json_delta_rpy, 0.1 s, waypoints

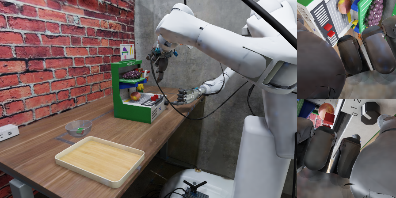R 425 -106 60, 93 18 -32, 7 -95 -30, 39, tips -22 -131 249, -19 -180 249, -3 -137 150, 18 -140 143, 34 -152 127. L 390 234 291, 51 -9 -85, 48 -79 37, 71, tips -54 126 240, -56 210 239, -19 146 142, 0 150 131, 19 159 122. Camera 42 970 418, 45 -85 -28, -88 -47 0

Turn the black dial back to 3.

{"right": {"position": {"x": -2.4, "y": 1.1, "z": 1.4}, "rotation": {"roll": -0.2, "pitch": 0.1, "yaw": 0.2}, "grip": 0.47, "thumb": {"thumb_x": 0.2, "thumb_y": -0.5, "thumb_z": -0.1}, "index": {"index_x": 0.2, "index_y": 0.6, "index_z": -0.1}, "ring": {"ring_x": -0.1, "ring_y": -0.1, "ring_z": -0.1}, "little": {"little_x": 0.0, "little_y": -0.1, "little_z": 0.0}}, "left": {"position": {"x": -0.1, "y": 0.9, "z": -0.2}, "rotation": {"roll": -0.7, "pitch": 0.2, "yaw": 0.2}, "grip": 0.74, "thumb": {"thumb_x": 0.0, "thumb_y": -0.1, "thumb_z": 0.0}, "index": {"index_x": -0.3, "index_y": 0.6, "index_z": -0.1}, "ring": {"ring_x": 0.0, "ring_y": -0.1, "ring_z": 0.1}}}
